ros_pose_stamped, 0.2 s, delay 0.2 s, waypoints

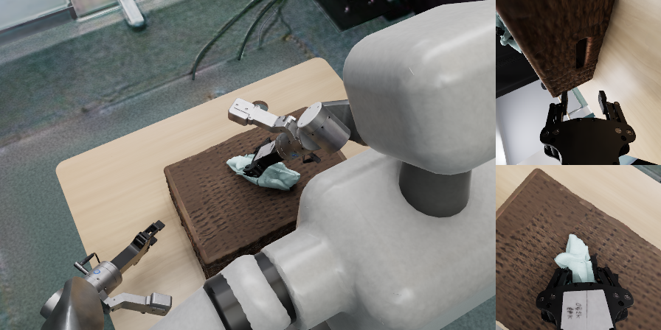R 387 31 152, 46 37 -80, 61 -79 -2, 26. L 357 279 84, 49 -77 -42, 0 47 -88, 48. Camera -159 295 1100, 48 -23 -84, -45 -89 -2
right_pose: {position: {x: 0.3867, y: 0.0309, z: 0.1521}, orientation: {x: -0.900, y: -0.304, z: -0.294, w: 0.108}}
right_gripper: {position: 0.0263}
left_pose: {position: {x: 0.3571, y: 0.2787, z: 0.0838}, orientation: {x: -0.132, y: 0.831, z: -0.495, w: 0.216}}
left_gripper: {position: 0.0482}

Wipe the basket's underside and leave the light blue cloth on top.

right_pose: {position: {x: 0.3861, y: -0.0307, z: 0.1451}, orientation: {x: -0.902, y: -0.305, z: -0.288, w: 0.097}}
right_gripper: {position: 0.0000}
left_pose: {position: {x: 0.3568, y: 0.2792, z: 0.0841}, orientation: {x: -0.133, y: 0.832, z: -0.494, w: 0.214}}
left_gripper: {position: 0.0492}
